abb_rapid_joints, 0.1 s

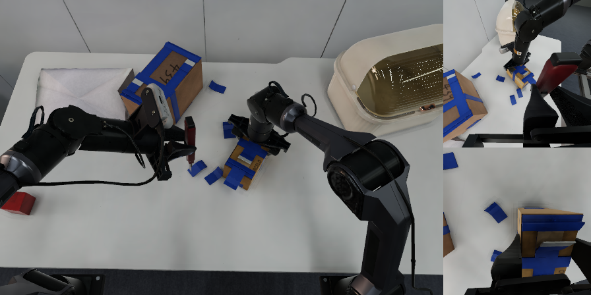R joints 30 120 -85 -8 55 64, 371 -116 82, 8 -1 -100, -50 -87 -3, 78. L joints -20 81 -55 -60 48 83, 273 52 283, 22 -78 -59, -94 -33 9, 28. Camera -8 -8 845, 43 -2 -90, -1 -100 2
T_ROB_R: MoveAbsJ [29.9,120.2,-85.1,-7.7,55.5,64.2], vmax, fine, tool0;
T_ROB_R: g_MoveTo 78.0;
T_ROB_L: MoveAbsJ [-20.4,81.0,-55.1,-60.4,48.5,83.0], vmax, fine, tool0;
T_ROB_L: g_MoveTo 27.9;

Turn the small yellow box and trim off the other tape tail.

T_ROB_R: MoveAbsJ [27.4,117.4,-78.9,-8.6,55.1,80.5], vmax, fine, tool0;
T_ROB_R: g_MoveTo 61.3;
T_ROB_L: MoveAbsJ [-23.4,82.6,-56.1,-60.7,45.9,81.6], vmax, fine, tool0;
T_ROB_L: g_MoveTo 0.0;
